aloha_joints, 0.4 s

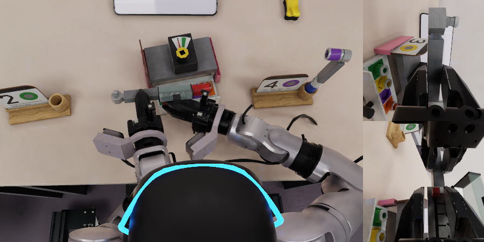R joints -41 -54 50 -25 -20 -5 4, 264 35 144, 38 92 -10, 26 0 97, 19. L joints -17 3 -40 -42 -42 -33 83, 277 88 149, 93 18 -32, 33 0 95, 14. Camera 62 15 671, 30 -1 -95, -4 -100 0
[-0.294, 0.049, -0.701, -0.730, -0.737, -0.584, 1.457, 0.16, -0.714, -0.935, 0.878, -0.434, -0.348, -0.088, 0.077, 0.22]

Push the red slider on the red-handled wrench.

[-0.294, 0.060, -0.701, -0.736, -0.749, -0.580, 1.456, 0.00, -0.716, -0.934, 0.880, -0.433, -0.351, -0.087, 0.072, 0.00]
